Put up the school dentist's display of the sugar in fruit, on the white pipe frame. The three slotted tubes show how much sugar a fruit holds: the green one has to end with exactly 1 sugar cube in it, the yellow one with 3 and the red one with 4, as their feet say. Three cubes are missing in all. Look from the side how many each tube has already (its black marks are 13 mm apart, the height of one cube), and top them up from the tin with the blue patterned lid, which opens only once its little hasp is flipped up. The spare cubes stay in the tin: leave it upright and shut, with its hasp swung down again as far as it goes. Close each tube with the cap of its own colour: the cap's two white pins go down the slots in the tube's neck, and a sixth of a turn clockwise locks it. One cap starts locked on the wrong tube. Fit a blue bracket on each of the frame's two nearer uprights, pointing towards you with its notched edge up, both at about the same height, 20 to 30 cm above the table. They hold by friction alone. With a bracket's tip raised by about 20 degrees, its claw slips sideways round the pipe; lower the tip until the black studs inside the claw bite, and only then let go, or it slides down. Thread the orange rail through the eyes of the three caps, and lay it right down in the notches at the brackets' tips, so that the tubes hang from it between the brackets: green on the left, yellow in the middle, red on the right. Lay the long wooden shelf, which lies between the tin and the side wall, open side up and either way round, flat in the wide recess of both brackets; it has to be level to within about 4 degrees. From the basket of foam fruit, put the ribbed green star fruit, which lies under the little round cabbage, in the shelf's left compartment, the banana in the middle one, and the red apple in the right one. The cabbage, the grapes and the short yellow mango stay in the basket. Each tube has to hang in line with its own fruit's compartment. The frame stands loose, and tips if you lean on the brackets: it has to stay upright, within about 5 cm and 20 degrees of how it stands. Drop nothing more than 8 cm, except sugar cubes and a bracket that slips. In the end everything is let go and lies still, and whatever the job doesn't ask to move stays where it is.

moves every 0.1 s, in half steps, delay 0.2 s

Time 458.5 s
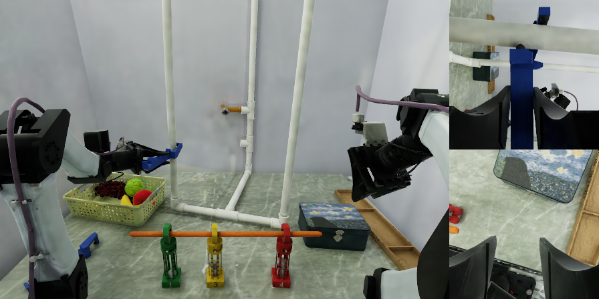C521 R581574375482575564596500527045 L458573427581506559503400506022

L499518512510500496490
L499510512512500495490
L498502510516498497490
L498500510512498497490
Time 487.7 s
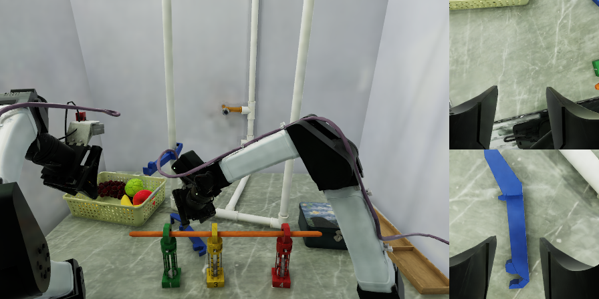C521 R476616405465574558586501551045 L420576378517574565596501473052

R493536512500486498500
R496532508500490498500
R498530508500492498500
R500528506500494498500
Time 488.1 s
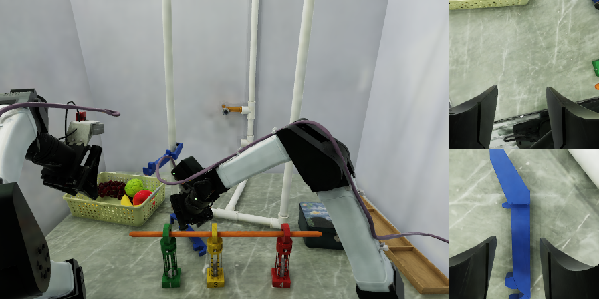C521 R473622407461574555583501556045 L420576378517574565596501473052

R500526508
R502524508
R502526508
R504522508
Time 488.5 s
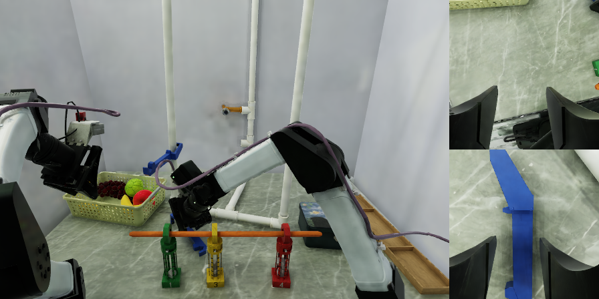C521 R472625407461574555582501557045 L420576378517574565596501473052

R504516506
R504510504
R504506502
R506506502
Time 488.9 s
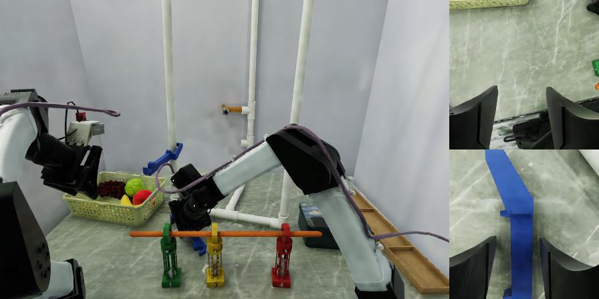C521 R472627408461574555582501557045 L420576378517574565596501473052

R506506502
R506508500
R506508498
R504508496
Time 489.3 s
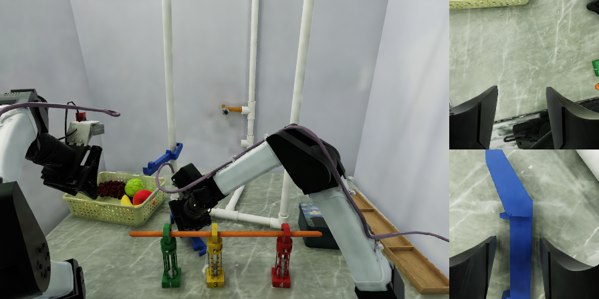C521 R472627409460574555581501558045 L420576378517574565596501473052

R504508496
R506508496
R506508496
R504506496
hold
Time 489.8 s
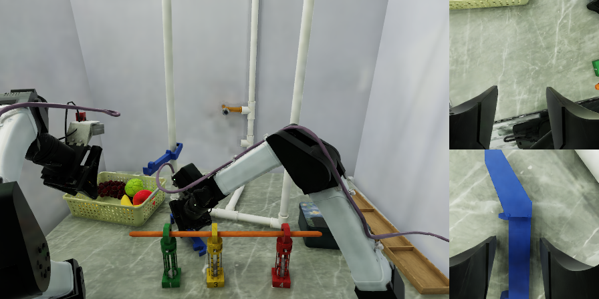C521 R472627409460574554581501559045 L420576378517574565596501473052

hold
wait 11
R502502498500500500460
R502502498500500500460
R502502498500500500467
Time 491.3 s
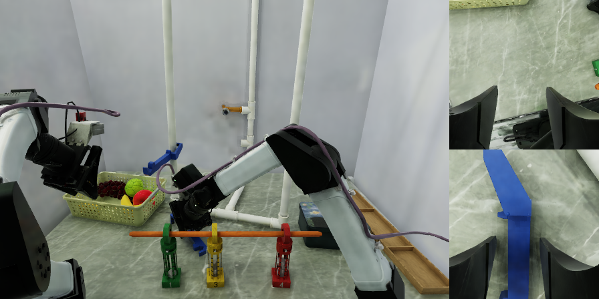C521 R472627409460574555581501558033 L420576378517574565596501473052

R500502496498498500479
R500502496498498500479
R500502496498498500479
R500502496
R500502496
R500502496
R502502496
R504500494496498498490
R506496492
R507474490496500496490
R509452490494500496490
R507426490490504504490
R504402492489508513490
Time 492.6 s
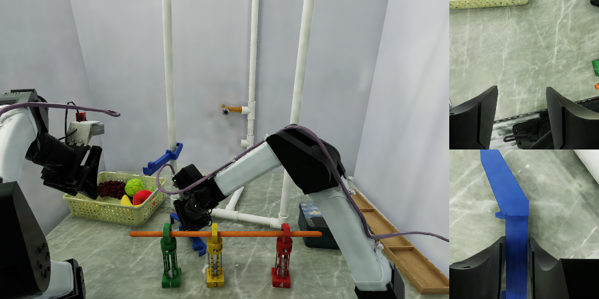C521 R473627409461574555581500558022 L420576378517574565596501473052

R500372496487516529490
R494344510490524545490
R487352521496522542490
R493340520498526548490
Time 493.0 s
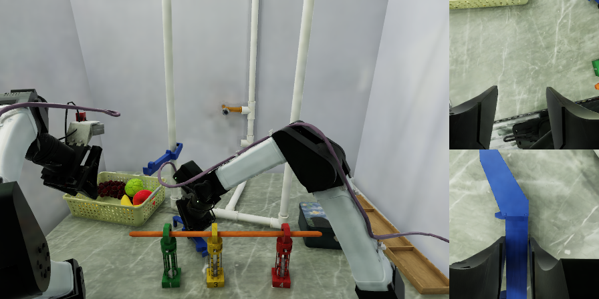C521 R476623404463579548584507554022 L420576378517574565596501473052

R503340512496526548490
R520332499493530552490
R518356501496524542490
R530360495494526542490
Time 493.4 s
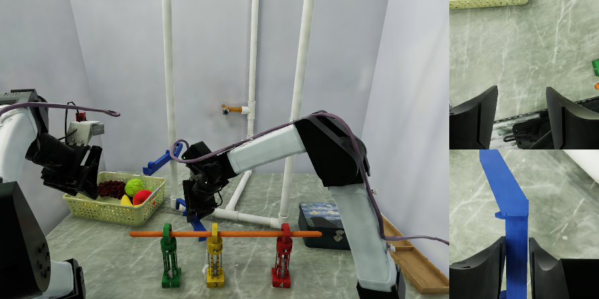C521 R477608406455574550587524543022 L420576378517574565596501473052

R541372482492526542490
R560376467488530547490
R572378464490530547490
R566378467494530548490
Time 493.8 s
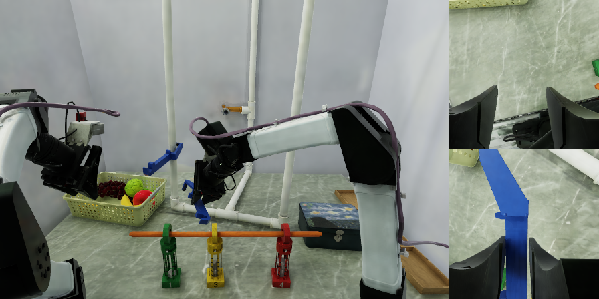C521 R483596403451570552587537532022 L420576378517574565596501473052

R557396473496524544490
R559416469494522540490
R561426469494522538490
R561430469494520538490
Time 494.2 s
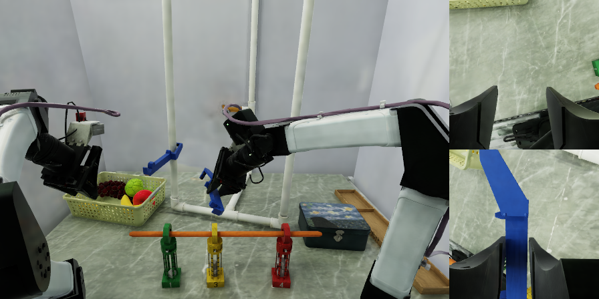C521 R494584397447564555583553517022 L420576378517574565596501473052

R563428469494520540490
R567430469494520540490
R563438471496518536490
R564444467494518538490
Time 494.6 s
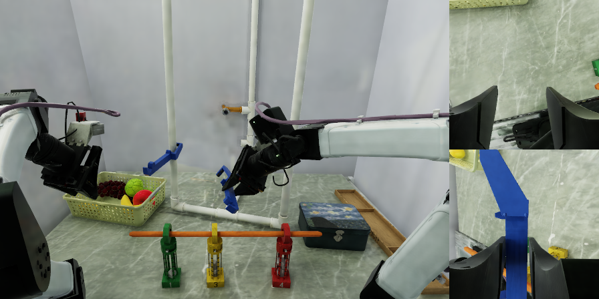C521 R505580391444560558576565505022 L420576378517574565596501473052

R566448467494516540490
R559454471494514536490
R561454471494514538490
R561454469492512540490
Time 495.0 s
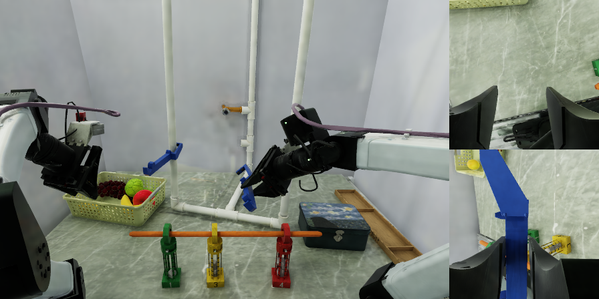C521 R519576386443554562563577492022 L420576378517574565596501473052

R549462474494508534490
R553460473492508538490
R555460471492506542490
R567462477490508547490
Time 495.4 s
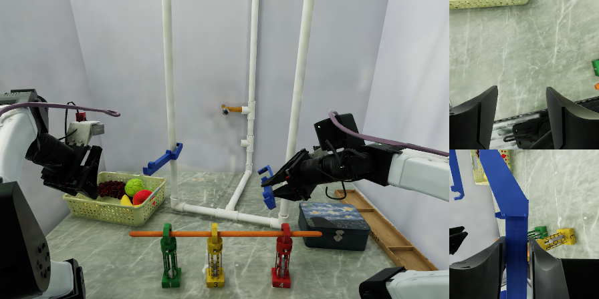C521 R529574383441548565550585483022 L420576378517574565596501473052

R571460478490510549490
R564454489492508550490
R558452497494506550490
R530458495498498538490
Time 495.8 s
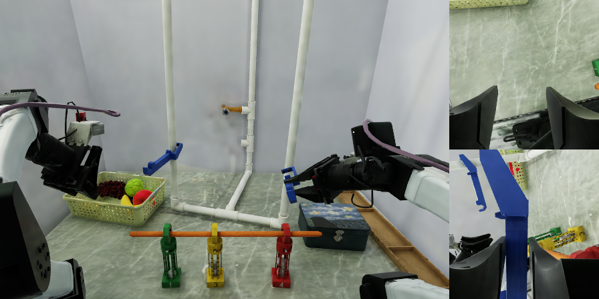C521 R544572383443539572527592471022 L420576378517574565596501473052

R522454509500498534490
R519452521502500532490
R526454531501504530490
R526452543505510526490
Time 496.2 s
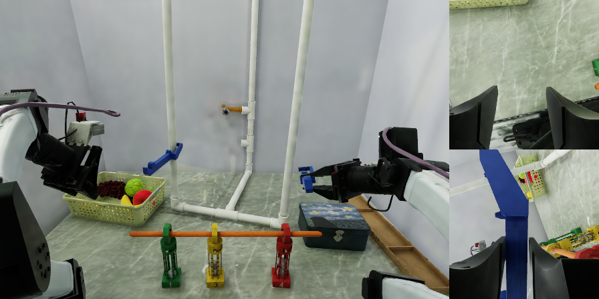C521 R551570385441534573508593464022 L420576378517574565596501473052

R512452541507506522490
R504452540509506520490
R504454538509506516490
R503456528511504511490
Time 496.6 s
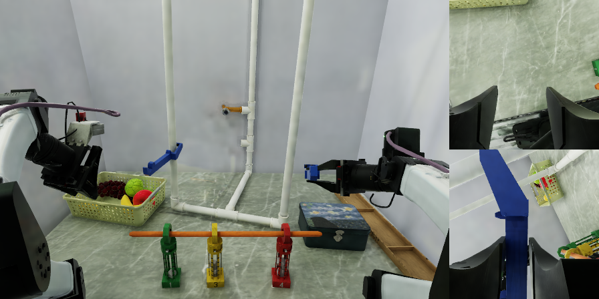C521 R555568392443531576494591459022 L420576378517574565596501473052

R499462524510504506490
R497468522510502504490
R495470522512502501490
R497472524512502499490
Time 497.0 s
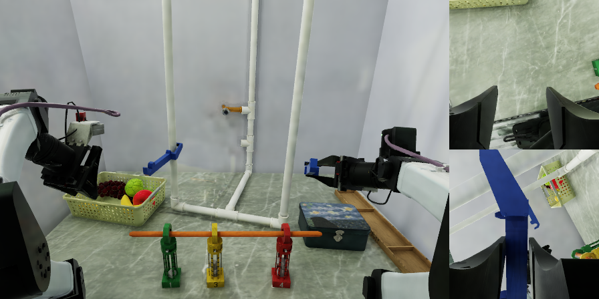C521 R556568395443529577487589457022 L420576378517574565596501473052

R499474520512502497490
R497474516512500497490
R495476514510498498490
R495474512512498497490
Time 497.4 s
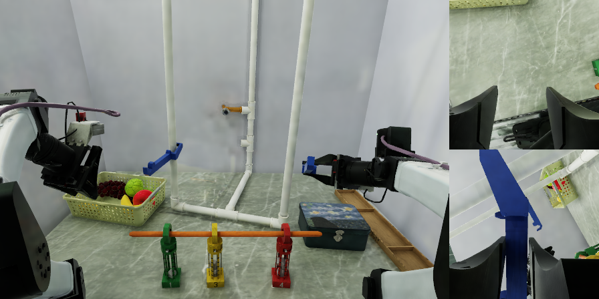C521 R555568398443529577486589456022 L420576378517574565596501473052

R496472510512498497490
R498468508514498495490
R498468506514500495490
R498468506514500495490
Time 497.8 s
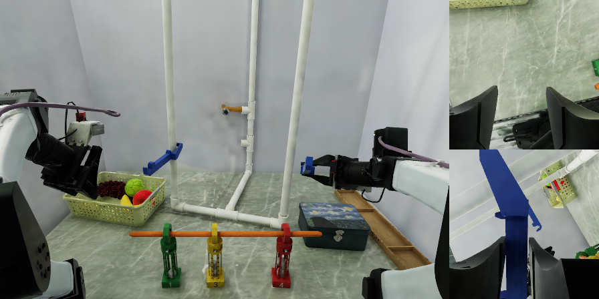C521 R555569398442530576486588454022 L420576378517574565596501473052

R498466506516500495490
R500466504514498497490
R500468504514500497490
R500472502510500498490
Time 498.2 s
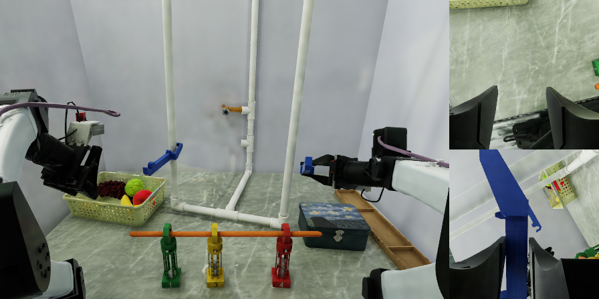C521 R554569399442529576487589456022 L420576378517574565596501473052

R500480500508500498490
R500490500
hold
hold
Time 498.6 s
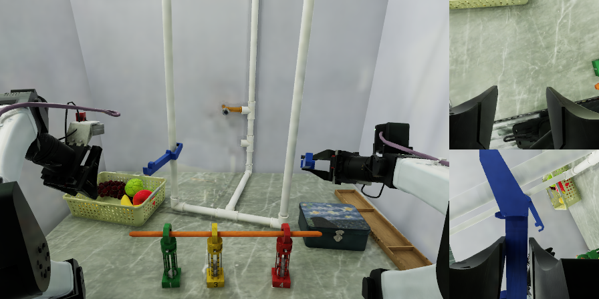C521 R555565399443526578488591460022 L420576378517574565596501473052

R500504500
R500504498
hold
R500504500
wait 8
R496502504
R490502508
R487502513
R485500519
R485494521
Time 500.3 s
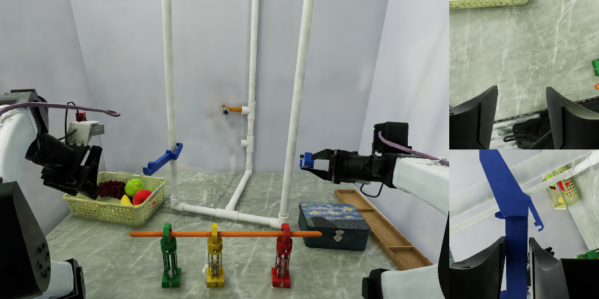C521 R553565400442527577489591459022 L420576378517574565596501473052

R483490521
R481488521504504502490
R481486519504504502490
R481486521504506502490
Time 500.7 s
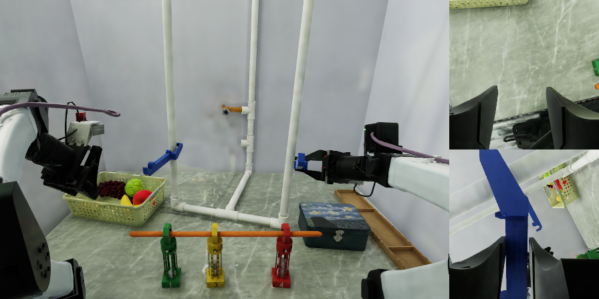C521 R550566401441529576489590458022 L420576378517574565596501473052

R479486517506504502490
R485486513506502504490
R487486511508502502490
R491490510510502502490
